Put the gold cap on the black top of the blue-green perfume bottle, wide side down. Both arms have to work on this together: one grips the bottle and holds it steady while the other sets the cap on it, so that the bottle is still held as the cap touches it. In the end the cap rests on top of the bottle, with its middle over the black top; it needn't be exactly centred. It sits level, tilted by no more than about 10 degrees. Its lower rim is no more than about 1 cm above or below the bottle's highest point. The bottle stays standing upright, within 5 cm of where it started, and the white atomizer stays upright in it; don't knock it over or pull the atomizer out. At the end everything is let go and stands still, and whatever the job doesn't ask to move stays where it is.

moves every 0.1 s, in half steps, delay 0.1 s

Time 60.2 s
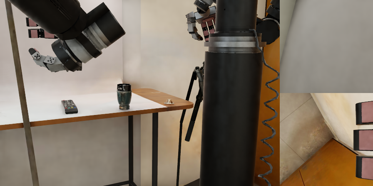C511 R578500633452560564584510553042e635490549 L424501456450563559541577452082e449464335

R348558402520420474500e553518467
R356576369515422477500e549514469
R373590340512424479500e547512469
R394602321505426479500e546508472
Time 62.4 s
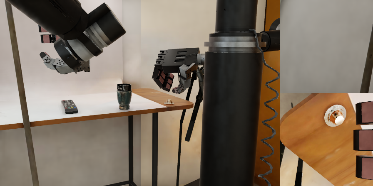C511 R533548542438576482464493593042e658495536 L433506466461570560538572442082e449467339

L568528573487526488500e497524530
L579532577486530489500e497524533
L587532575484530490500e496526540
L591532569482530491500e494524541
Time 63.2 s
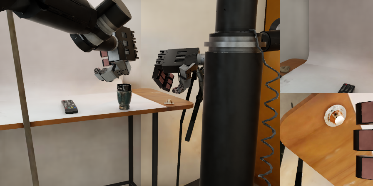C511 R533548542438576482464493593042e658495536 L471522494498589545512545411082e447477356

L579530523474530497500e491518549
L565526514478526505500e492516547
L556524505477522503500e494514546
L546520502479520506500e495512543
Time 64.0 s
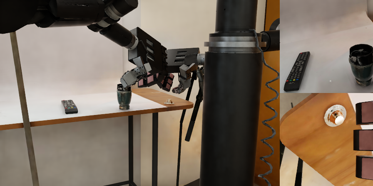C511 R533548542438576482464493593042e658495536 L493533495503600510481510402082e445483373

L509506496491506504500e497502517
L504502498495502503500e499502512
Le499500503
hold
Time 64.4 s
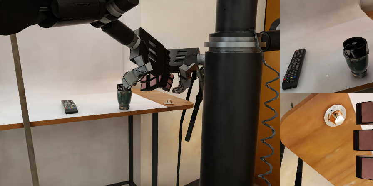C511 R533548542438576482464493593042e659495536 L495534494501600505477505403082e444483376

hold
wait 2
R499500507500498500500 L501506511504504504500
R496502515501496502500 L504512521509506509500
R496504520502494504500e516500496 L505512522507504510500e535518503
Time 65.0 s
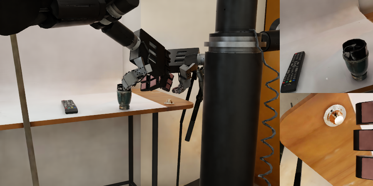C511 R532549543437576481463493593042e659495536 L495535497498600509475508404082e445484377

R498504519502492504500e519498488 L505512522507504510500e545520500
R502504517 L505512520508504507500
R500504518501496502500 L503512519508504507500
R498504519502494504500 L502512521507506510500e531514504
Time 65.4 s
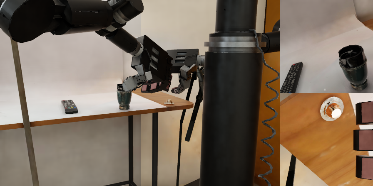C511 R532549547437574478459492591042e662495537 L495538501491598515471512405082e451487378

R498504519502494504500e512500496 L503514523507506510500e542516503
R497504517502494504500e512498487 L505514522508504507500
R500506518501494502500 L502512521508504507500
R498506519501494502500 L500512522506504508500e528510506
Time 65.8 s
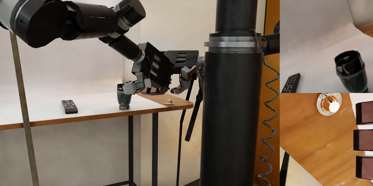C511 R531550550436573475454490588042e663495539 L496540507484596522466516407082e456489380

R498508519504494503500e503500510 L498512523507504510500e537512506
R497508517502494504500e503500501 L500514522508504507500
R499510516501496502500 L500514522508504507500
R500510518503496501500 L496512524507504510500e526508512
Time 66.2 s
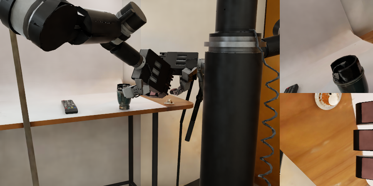C511 R531552554435571473451488586042e663495542 L495543512478593529461519410082e460491382

R499506512 L499508516505504506500e533508503
R499508507501498502500 L497510513504502503500
R499512507501496502500e497500490 L494512519505502506500
R499514507e497500481 L494512523505504506500
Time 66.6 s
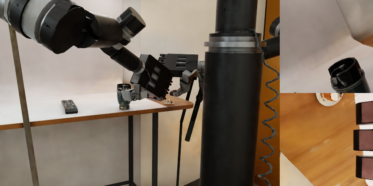C511 R530554556435571472449487585042e662495546 L494545516474590534458521412082e463492385

R501516506501500502500 L494512523505504506500e513504516
R499514507 L491510522506504508500e516506514
R499514507502496499500e495500494 L492512520505502506500
R498508505e498500483 L495508516504502504500
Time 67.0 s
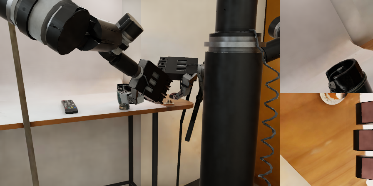C511 R530557557435570471447486584042e661495545 L493548521470587539454523414082e464492388

R502508504 L493506513
R500510500 L488506513502502504500
R500508500 L486504512
R500506500e495500478 L488504511503500501500
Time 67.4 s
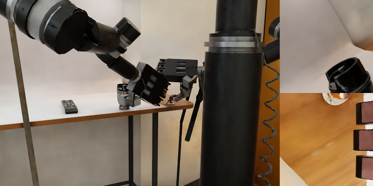C511 R530559557435571471447486584042e661495542 L491549524469586541452523415082e462492391

R498508501e496500470 L489504510
R501508502 L492504506501502502500
R500506500 L493504508
R500506500 L492504506
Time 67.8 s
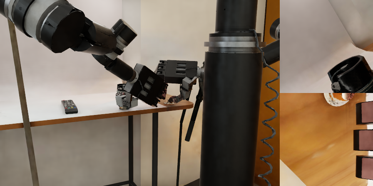C511 R530561557435571471447486584042e660495539 L489550525468585542451524416082e460491393

Re496500479 L494502505
R500502500e496500475 L494502505501500502500
R501506502 L494502505
R500504500 L496502504
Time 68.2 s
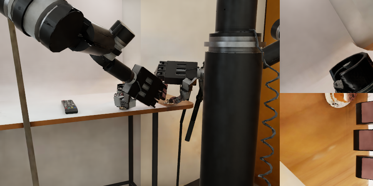C511 R530562557436571471447486584042e659495537 L487550527468584543451524416082e460491394

R500502500 L496502504503500501500
R500502500 L497502504
R500502500e495498480 L497502504
R498502501e495498476 L497502504
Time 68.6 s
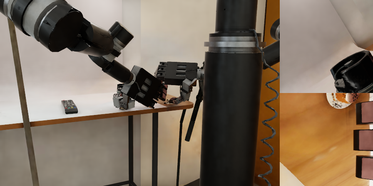C511 R530562557435570471447486584042e659495536 L486551528467584544451524416082e459491395

R501504502 L497502504
L497500504501502502500
R500502500 L496500502
L495502503
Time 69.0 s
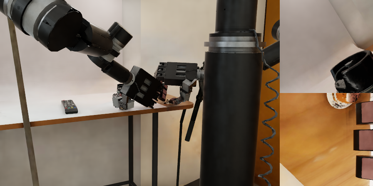C511 R530563557436571471447486584042e658495533 L486551528467583544450524417082e458491396

R500502500e495498485 L496502504
Re494498483 L497502504
R501504502 L498502501
L496502502
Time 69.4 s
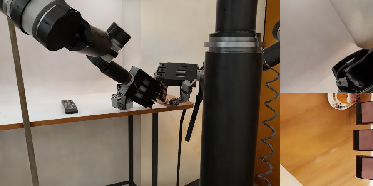C511 R530563557436571471447486584042e658495532 L485551529467583544450524417082e458491397

hold
hold
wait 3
R500500500499500503471 L500500500501500502475
R500500500499500503471 L500500500501500502475
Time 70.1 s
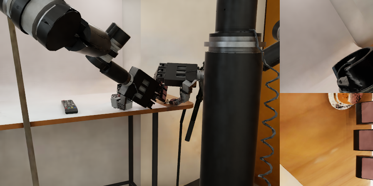C511 R530563557435570471447486584014e657495532 L484551529467583545450524417057e458491397

hold
hold
hold
hold
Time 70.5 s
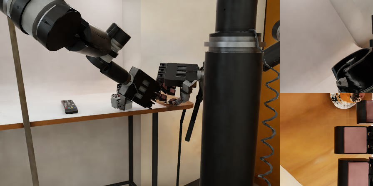C511 R530563557435570471447486584012e657495532 L485551529467583545450524417057e458491397

hold
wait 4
R500488500
R500476500501500497500
R500474500
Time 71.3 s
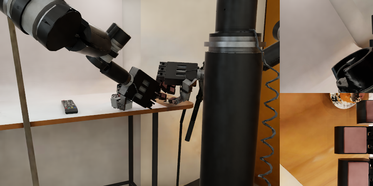C511 R530561557435571471447486584012e659495532 L485551529466583545450524417057e458491397

R500472500
R502474499
R502476499
R501488502
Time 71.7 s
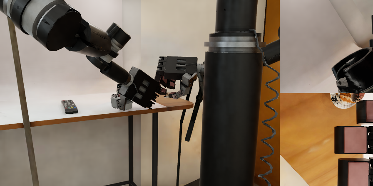C511 R530555557436571471447486584013e661494530 L485551529466583545450524417057e458491397

hold
hold
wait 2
R497500504501500497500e496500497
R491502513501502493500e490500498
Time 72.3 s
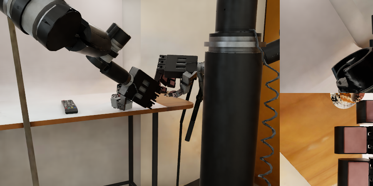C511 R530555558436571471447486584013e661494530 L485551529466583545450524417057e458491397

R483504524497506490500e479500502
R474502529496506488500e470500504
R466498526495502487500e462500504
R457490517494498487500e455498505
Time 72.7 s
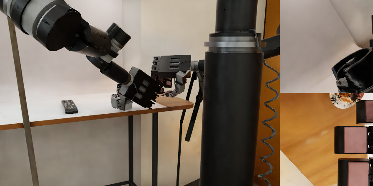C511 R525556563443577472448493585012e655494530 L485551529466583545450524417057e458491397

R446476505493492490500e452496506
R435462490492486493500e448496508
R427444479495480498500e448494508
R423424467496474506500e450492507
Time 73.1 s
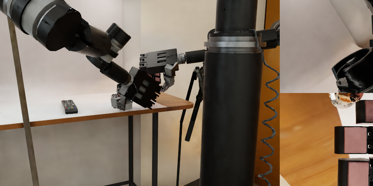C511 R512549561452579463439500579012e645493532 L485551529466583545450524417057e458491397

R422408461496472513500e453490504
R428400460497472517500e455490505
R438398462498474519500e462490505
R450406467501480520500e469492505
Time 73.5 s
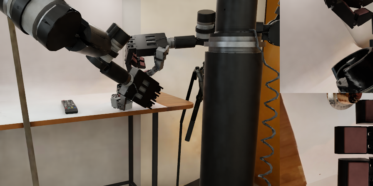C511 R498531553453574452425494566012e636492533 L485551529466583545450524417057e458491397

R464426478504486516500e479494502
R482458487500490509500e486496503
R494484496e494498501
hold
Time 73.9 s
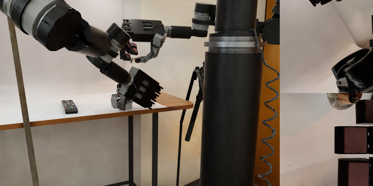C511 R492518549451570448419486558012e632490533 L485551529466583545450524417057e458491397

hold
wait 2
R496506493e496498497
R488524477502496499500e487496493
R478544457502492499500e478492491
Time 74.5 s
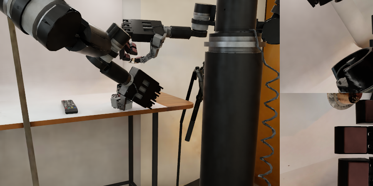C511 R490520547452571448419486556013e630490533 L485551529466583545450524417057e458491397

R473550446497492499500e473490491
R475548446497494499500e473490491
R481538454498496501500e478492491
R489524470e486494494
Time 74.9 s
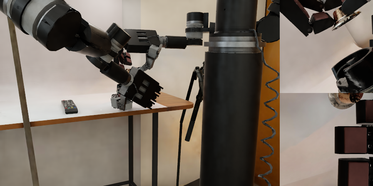C511 R485530536454570446416486552013e626488531 L485551529466583545450524417057e458491397

R496508488e495498498
hold
hold
hold
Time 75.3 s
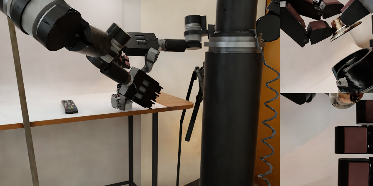C511 R485531534454570445416486552013e624488530 L485551529466583545450524417057e458491397

hold
R502506499
R503512496
R503512496
R502510495
R502510495e505504513
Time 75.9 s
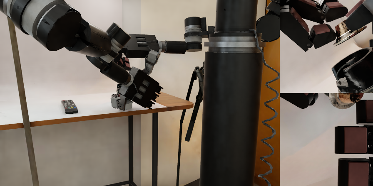C511 R485533534454570445416486552013e625488531 L485551529466583545450524417057e458491397

R503508496e505504515
R504508498
R503508496
R501506497
